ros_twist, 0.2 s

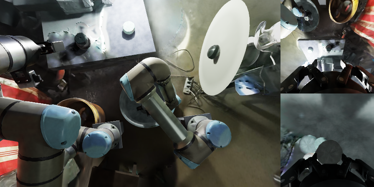R 163 24 109, -5 5 -100, -24 97 6, 88. L 368 360 902, 49 3 -87, -5 100 0, 87. Camera 132 69 1369, 12 -1 -99, -8 -100 0

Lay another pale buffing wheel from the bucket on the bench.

right_twist: {linear: {x: -0.011, y: -0.004, z: -0.007}, angular: {x: 0.00, y: 0.00, z: 0.00}}
right_gripper: {position: 0.088}
left_twist: {linear: {x: 0.000, y: 0.000, z: 0.000}, angular: {x: 0.00, y: 0.00, z: 0.00}}
left_gripper: {position: 0.088}
